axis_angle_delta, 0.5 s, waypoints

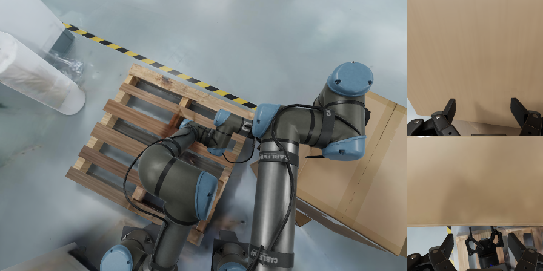R 520 -408 601, -9 -19 -98, -91 42 0, 88. L 520 -383 358, -21 -95 -25, -97 24 -10, 88. Camera 302 -106 1326, 21 8 -97, 12 -99 -6

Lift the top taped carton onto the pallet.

right position: -0.2 -0.4 -2.9; rotation: -0.16 0.72 -0.67 0.1
left position: 0.0 0.0 0.0; rotation: -0.14 -0.90 -0.40 0.1
